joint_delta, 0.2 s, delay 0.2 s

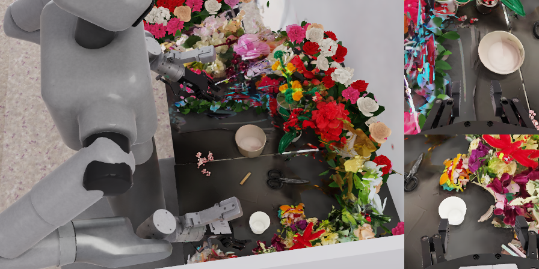R joints -58 14 0 -127 9 14 -1, 262 -225 207, 81 11 -58, 13 -99 -1, 70. L joints 52 17 2 -122 -14 18 -2, 267 212 177, 76 -17 -62, -15 -98 9, 31. Camera 106 -642 1410, 7 50 -86, 99 -14 0

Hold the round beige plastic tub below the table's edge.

L377473505613428558463498
